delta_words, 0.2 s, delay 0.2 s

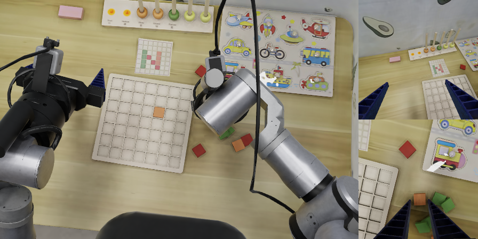R 91 1097 301, -4 95 30, 99 0 14, 34. L -207 891 329, 22 56 80, 96 0 -26, 103. Camera 1126, 0 97 24, 100 0 0

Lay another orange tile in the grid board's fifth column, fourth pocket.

R right 1 down 16 away 1 ccw 1 close 1
